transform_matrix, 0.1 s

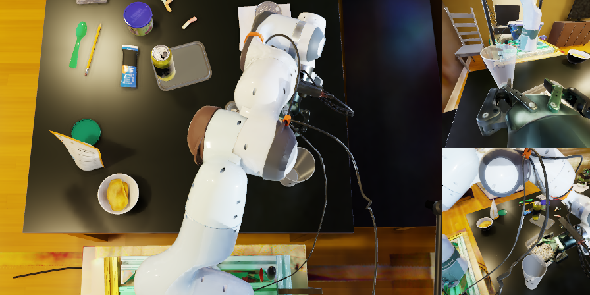R 394 -208 119, -87 28 -41, 31 95 0, 87. Camera 38 -53 1416, 25 -1 -97, -1 -100 0
matrix: -0.389 0.310 -0.868 0.394 0.125 0.951 0.283 -0.208 0.913 0.001 -0.409 0.119; gripper: 0.087

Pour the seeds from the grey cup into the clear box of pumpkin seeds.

matrix: -0.398 0.287 -0.872 0.371 0.115 0.958 0.263 -0.250 0.910 0.004 -0.414 0.111; gripper: 0.088
